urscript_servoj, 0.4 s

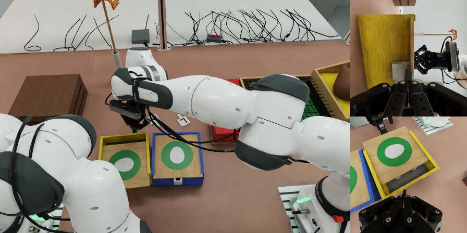R joints -95 -61 134 -70 64 104 -122, 325 144 82, -33 17 -93, 46 89 0, 0. L joints -77 52 -39 -127 72 60 88, 72 175 85, 100 8 0, 0 -1 100, 0. Camera -195 7 869, 60 -4 -80, -7 -100 0
servoj([-1.6505, -1.0660, 2.3375, -1.2165, 1.1100, 1.8098, -2.1261]) # right
rq_move(255) # right
servoj([-1.3495, 0.9102, -0.6829, -2.2207, 1.2521, 1.0464, 1.5373]) # left
rq_move(255) # left

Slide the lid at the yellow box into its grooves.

rq_move(254) # right
servoj([-1.3468, 0.8730, -0.6822, -2.2574, 1.2739, 1.0643, 1.5442]) # left
rq_move(254) # left
